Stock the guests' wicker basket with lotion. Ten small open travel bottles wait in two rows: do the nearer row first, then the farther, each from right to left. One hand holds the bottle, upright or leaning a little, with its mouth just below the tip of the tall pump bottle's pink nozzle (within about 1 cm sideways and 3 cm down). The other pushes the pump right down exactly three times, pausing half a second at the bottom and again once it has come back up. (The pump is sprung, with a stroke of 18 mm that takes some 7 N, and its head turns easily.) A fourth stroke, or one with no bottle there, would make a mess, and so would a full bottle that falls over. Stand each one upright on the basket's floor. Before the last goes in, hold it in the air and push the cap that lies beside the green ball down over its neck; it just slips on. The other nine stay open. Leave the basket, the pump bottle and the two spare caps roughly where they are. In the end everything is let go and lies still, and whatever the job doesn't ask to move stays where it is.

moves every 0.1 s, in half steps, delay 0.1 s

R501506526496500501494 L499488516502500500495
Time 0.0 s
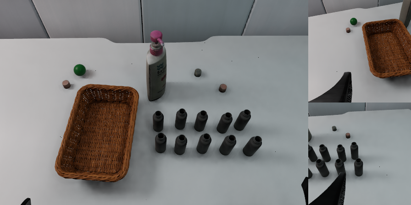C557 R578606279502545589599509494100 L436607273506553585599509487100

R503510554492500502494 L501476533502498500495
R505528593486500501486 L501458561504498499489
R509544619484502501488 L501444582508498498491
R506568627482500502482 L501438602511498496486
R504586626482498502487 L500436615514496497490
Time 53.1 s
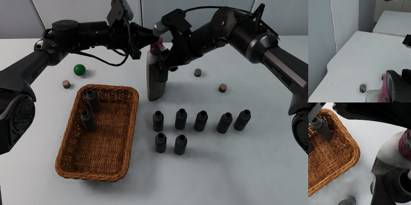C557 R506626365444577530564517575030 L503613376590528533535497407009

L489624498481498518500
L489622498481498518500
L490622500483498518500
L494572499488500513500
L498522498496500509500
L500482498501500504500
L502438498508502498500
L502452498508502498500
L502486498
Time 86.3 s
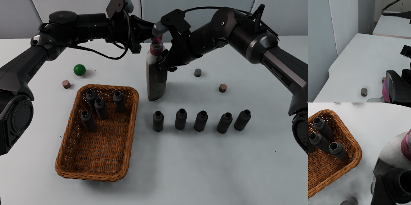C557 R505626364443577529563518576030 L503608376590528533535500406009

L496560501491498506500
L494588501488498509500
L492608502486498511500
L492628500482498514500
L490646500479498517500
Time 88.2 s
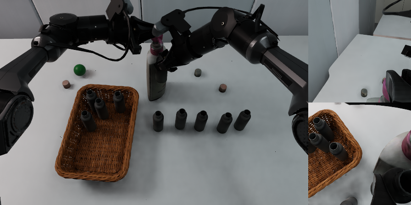C557 R505626364443577529563518576030 L503606376590527534535500406009

hold
hold
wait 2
L498532500496500503500
L496568501491500508500
L494594501488498511500
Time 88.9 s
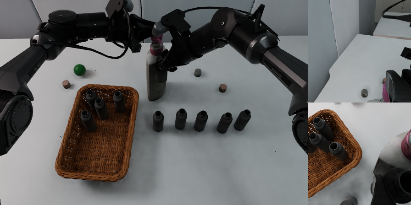C557 R505626364443577529563518576030 L503609376590528533535500406009

L492612502484498512500
L492626500482498514500
L489644498479498517500
L490644500479498517500
L489636498479498517500
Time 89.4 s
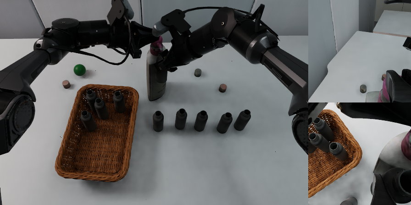C557 R505626364443577529563518576030 L503613376590528533535497407009

L489628498481498518500
L489624498481498518500
L489624498483498518500
L489624498481498518500
L489624498481498518500
L489624498481498518500
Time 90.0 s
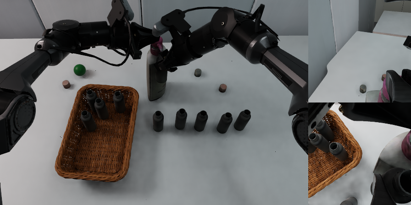C557 R505626364443577529563518576030 L503613376590528533535497407009

L494574499488500513500
L496524499495500507500
L499484496501500504500
L502440498508502500500
L502452498506502501500
L500486498
hold
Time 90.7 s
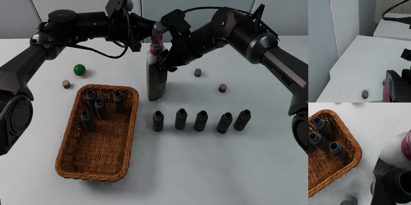C557 R505626364443577529563518576030 L503607376590527534535501406009

hold
hold
hold
R507504476
R514508450
R488514415506502501490
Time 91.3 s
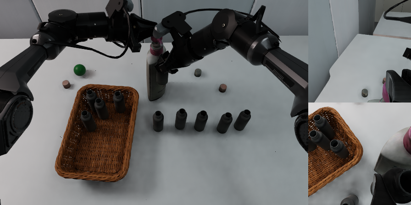C557 R507628360444578528564519575030 L503607376590528534535501406009

R457514395511504502490
R414514381515500503490
R388514378515498503490
R374514390517494503490
R366516399519488502490
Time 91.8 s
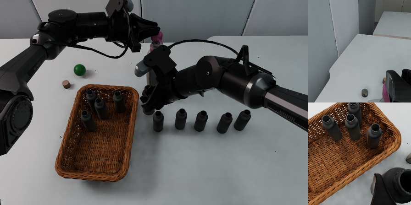C557 R491632335444576533562513577030 L503607376590528534535501406009

R353514425519484504490
R341518446517482505490
R337526475515484503490
R338528495515488503490
R378554505511492504490
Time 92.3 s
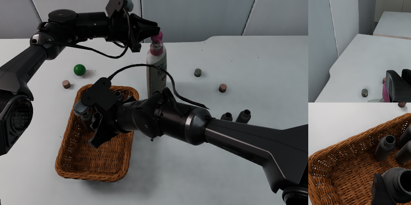C557 R459637324439572534552504585030 L503607376590528534535501406009

R421580504509496502490
R460590502
R478584505
R486566503
R490558500
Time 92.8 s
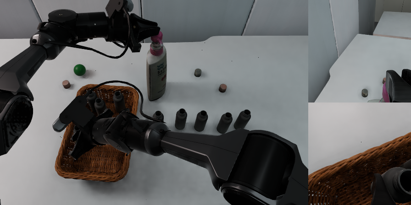C557 R450653324439571535551501586030 L503607376590528534535501406009

R492538500
R494520499
R494508499
R494504499
R494504499
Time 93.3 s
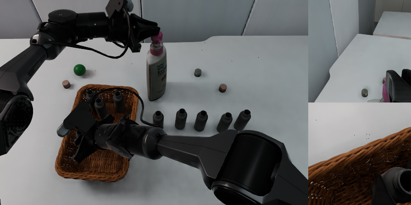C557 R450657325439570536551501586030 L503607376590528534535501406009

R494504499
R496504499
hold
hold
hold
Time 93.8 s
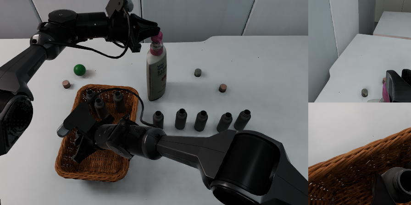C557 R450658325438570536551501586030 L503607376590528534535501406009

hold
R500500498500500500514
R500500498500500500511
R500500498500498500506
R500500500
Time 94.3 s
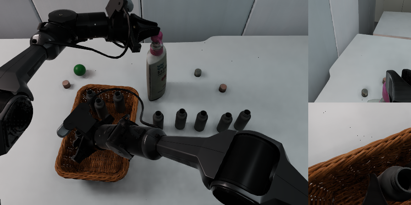C557 R450658325438570536551501586041 L503607376590528534535501406009

hold
hold
R506474499
R511448496
R539424480
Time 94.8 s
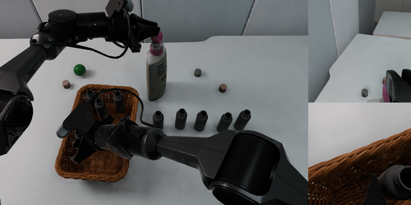C557 R450656324438570535550501587041 L503607376590528534535501406009

R564414464500500502500
R606434469500506502500
R637456479500512502500
R655480506502520502500
R660492523502524502500
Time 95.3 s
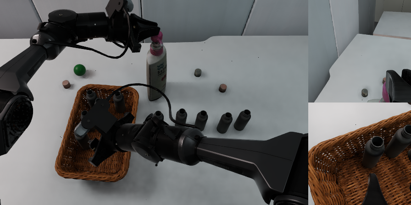C557 R471644319439569538554501584041 L503607376590528534535501406009

R658498532503528504500
R654500531503528504500
R654500531503528504500
R656500532503528504500
R660500532505530503500
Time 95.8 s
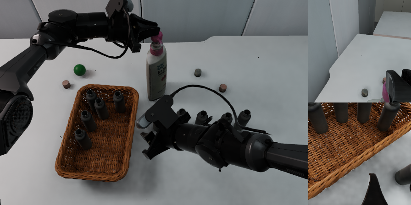C557 R504645325448568551570501571041 L503607376590528534535501406009

R662502529505532503500
R661502527505534503500
R661502527503536504500
R661504527502538502500
R661504525502538502500
